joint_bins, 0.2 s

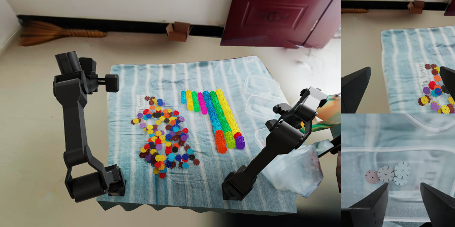R joints -44 111 85 -66 0 -61, 252 -474 74, -3 2 -100, 30 -95 -3, 38. L joints 19 68 74 -46 16 13, 333 296 300, 78 -2 -63, -2 -100 1, 86. Camera -184 8 862, 55 2 -83, 3 -100 0

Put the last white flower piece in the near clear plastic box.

128 125 143 110 128 128 117 128 128 128 128 128 128 255
